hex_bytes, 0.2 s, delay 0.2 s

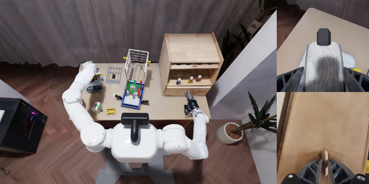R 438 1186 636, -27 4 96, -18 -98 -1, 9. L -402 1160 813, -23 86 45, 89 0 46, 60. Camera 1274, 1 88 48, 100 -1 0

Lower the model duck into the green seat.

87A804642800800800FFF800800800800800800C7E
